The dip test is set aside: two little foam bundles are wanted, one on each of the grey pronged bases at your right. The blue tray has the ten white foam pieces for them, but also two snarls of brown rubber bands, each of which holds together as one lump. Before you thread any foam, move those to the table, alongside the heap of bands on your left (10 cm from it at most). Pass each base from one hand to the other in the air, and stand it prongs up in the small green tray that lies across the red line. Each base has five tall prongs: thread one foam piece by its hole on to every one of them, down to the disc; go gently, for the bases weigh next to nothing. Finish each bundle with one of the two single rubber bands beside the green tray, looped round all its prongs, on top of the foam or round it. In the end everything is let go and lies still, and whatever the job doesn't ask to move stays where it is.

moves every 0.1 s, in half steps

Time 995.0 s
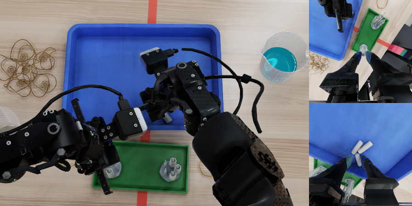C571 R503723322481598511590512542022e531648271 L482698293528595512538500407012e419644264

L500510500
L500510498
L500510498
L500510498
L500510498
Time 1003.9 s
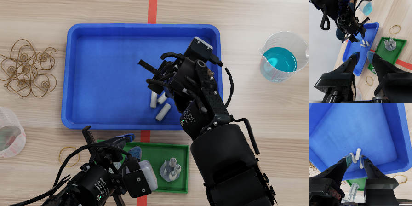C571 R508719330487595527584525453022e530651267 L494690296548552571534563430020e418651245

R503510510
R502508506
R500510502
R500512500
R500514500
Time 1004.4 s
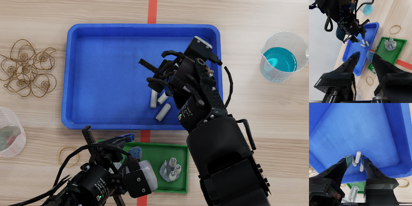C571 R508722332487595527584525453022e527649270 L494690296548552571534563430020e418651245

R500516500
R500512500
R500506498
hold
hold
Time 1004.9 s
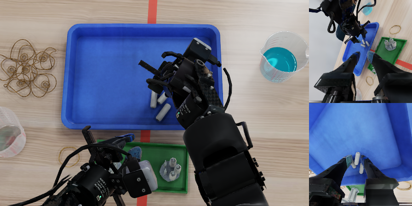C571 R508723332487595527584525453022e526648271 L494690296548552571534563430020e418651245

hold
R500500500500498500486
R500500500500498500486
R502500500500500500494
hold
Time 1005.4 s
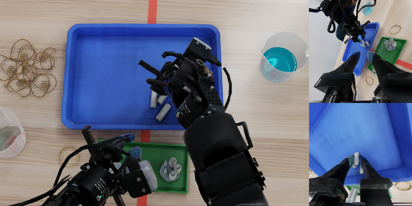C571 R508723332487595527585525453011e526648271 L494690296548552571534563430020e418651245

hold
hold
R502480496 L494492496503492488500
R502460494 L485482491507486476500
R499448486497494512500 L479486491506486474500
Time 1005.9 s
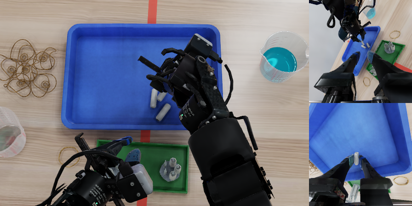C571 R507719332486595527584526452011e529650269 L493688295550546574543561433020e417650243

R491444479492490527500 L476488501506484474500
R488446471488492531500 L487502511503490486500e504504472
R482452463488492533500 L497516516e513512479
R475456457488490533500 L501510514
R475460455488490533500 L498502506
